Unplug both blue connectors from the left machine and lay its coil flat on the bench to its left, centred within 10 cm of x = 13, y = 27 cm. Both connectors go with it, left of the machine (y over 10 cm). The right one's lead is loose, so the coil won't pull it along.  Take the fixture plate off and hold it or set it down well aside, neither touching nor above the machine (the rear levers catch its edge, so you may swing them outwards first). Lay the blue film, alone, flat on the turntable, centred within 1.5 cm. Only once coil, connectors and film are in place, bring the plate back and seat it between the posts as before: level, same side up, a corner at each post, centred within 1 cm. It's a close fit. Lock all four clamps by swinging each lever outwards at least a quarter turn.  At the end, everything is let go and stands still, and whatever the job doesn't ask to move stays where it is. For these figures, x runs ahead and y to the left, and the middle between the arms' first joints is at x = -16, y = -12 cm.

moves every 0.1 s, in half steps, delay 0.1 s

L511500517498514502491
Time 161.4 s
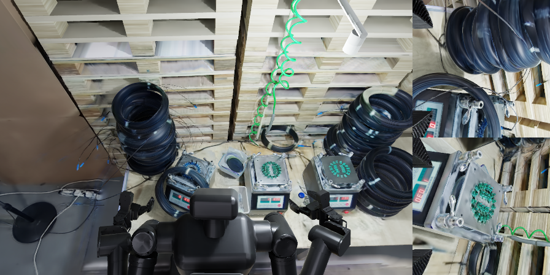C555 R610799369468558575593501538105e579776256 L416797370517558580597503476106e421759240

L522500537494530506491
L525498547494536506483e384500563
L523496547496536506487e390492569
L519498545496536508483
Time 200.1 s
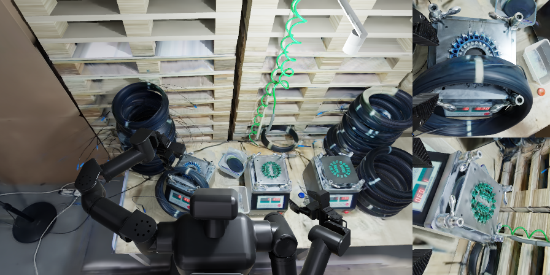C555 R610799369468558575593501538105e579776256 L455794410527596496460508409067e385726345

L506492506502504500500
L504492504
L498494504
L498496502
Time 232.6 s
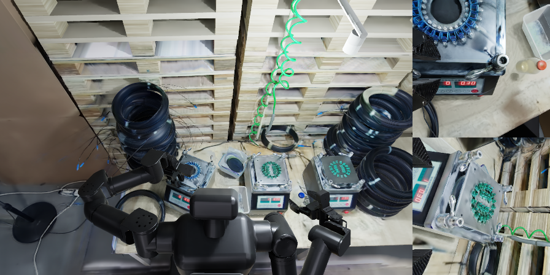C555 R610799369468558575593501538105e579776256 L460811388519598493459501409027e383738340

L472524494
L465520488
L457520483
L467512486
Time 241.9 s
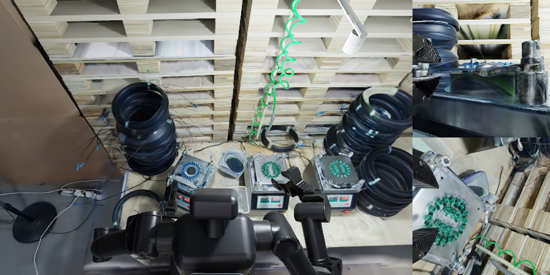C555 R588795392470567568583484553056e603772271 L453814392508501600500600499018e390771302

R477500513500494494486
R473500516500494494490
R473498518500494494500
R473500516500494494500
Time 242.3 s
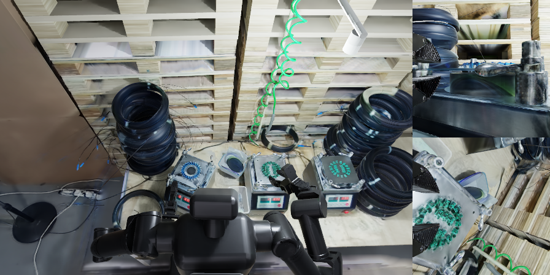C555 R584795395470568567581481556043e606772276 L453814392508501600500600499018e390771302

R473498518502494492500
R471500516500494494500
R479500511500494496500
R481500511500494496488
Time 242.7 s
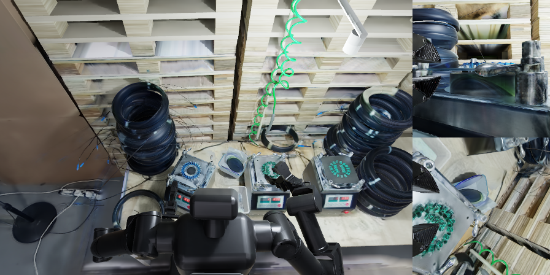C555 R579795398470570565578478559043e609771281 L453814392508501600500600499018e390771302

R477504511500494494488
R473504512500494492491
R471504510500494492500
R471504512500494494500
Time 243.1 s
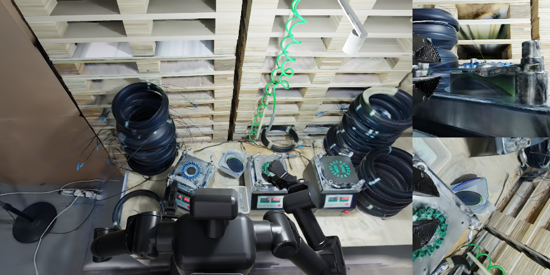C555 R574797400472572564575475562031e611770287 L453814392508501600500600499018e390771302

R471504512500494494500
R471504512500494492500
R479502509502494494500
R478502507502494496491
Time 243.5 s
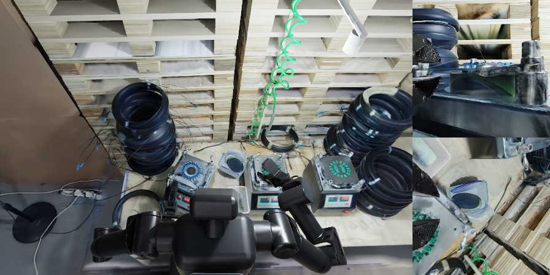C555 R569798402472573563571472565031e613770293 L453814392508501600500600499018e390771302

R476508505500496494491
R472508506500494494494
R468506506500492494500
R470508508500494492500e510490539
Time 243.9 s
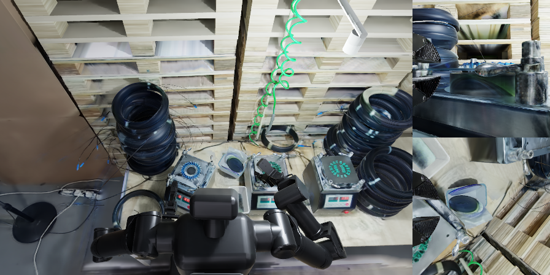C555 R565799403473574561568469567023e614769297 L453814392508501600500600499018e390771302

R470508508500494492500
R472506508500494492500
R480504505500496496500
R480506505500496496492
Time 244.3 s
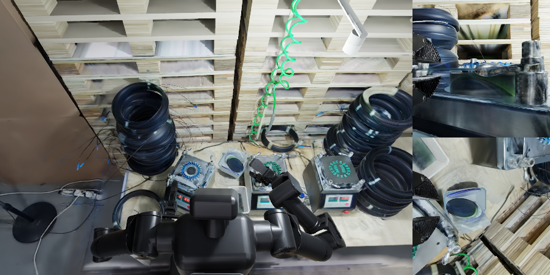C555 R558801404474576560563466570023e615768305 L453814392508501600500600499018e390771302

R480510507500496494492
R474512508500494492494
R474512508500494492500
R474512506498494492500
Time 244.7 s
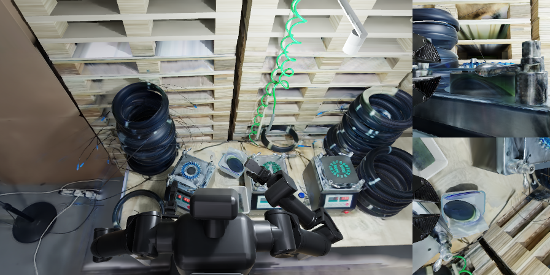C555 R554803405476577559559464572015e614768311 L453814392508501600500600499018e390771302

R474512506498496492500
R474510508500496492500
R478506505500496496500
R484510507500496494494
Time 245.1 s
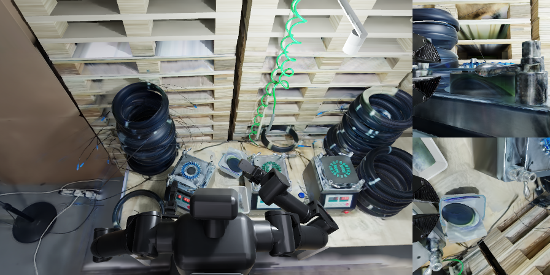C555 R549806406478579557555462574015e613768319 L453814392508501600500600499018e390771302

R485518509498498492494
R480522507496498492500
R485518511497498490500
R487516513497500488500e506450570
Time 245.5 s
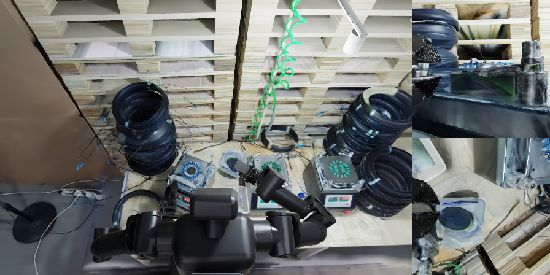C555 R545810407480581555551461577009e612765326 L453814392508501600500600499018e390771302

R487514515497500488500e500454568
R489512521499500488500e492464563
R495506518502500492500
R495514510498500494500
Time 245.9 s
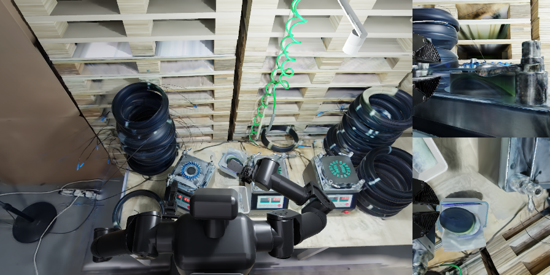C555 R543813409485583553548459577009e611759335 L453814392508501600500600499018e390771302

R495526508496500492500
R497528512497502490500
R497528510495502490500
R497526510495500490500
